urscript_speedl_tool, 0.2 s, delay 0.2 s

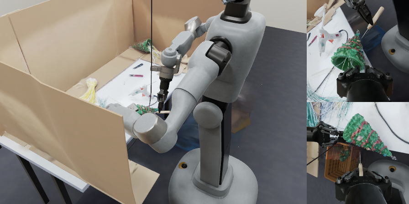R 35 913 1007, -17 90 -39, 31 43 85, 12. L -90 965 982, 26 73 63, 53 43 -73, 15. Camera 995, 0 64 76, 100 0 0

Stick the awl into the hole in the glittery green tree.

speedl(in_tool([0.002, 0.000, 0.002, 0.00, 0.00, 0.00]), a=5) # right
rq_move(255) # right
speedl(in_tool([0.000, 0.000, 0.000, 0.00, 0.00, 0.00]), a=5) # left
rq_move(255) # left
